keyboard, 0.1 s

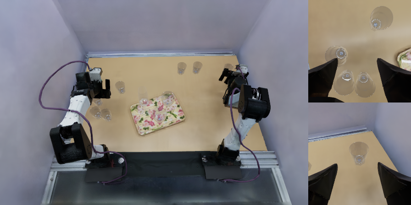R 463 827 658, 25 4 97, 97 0 -25, 83. L -308 806 510, 8 71 70, 100 -2 -10, 83. Camera 948, -1 88 48, 100 1 0

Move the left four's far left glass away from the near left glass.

L> a15 f3 i1 q2
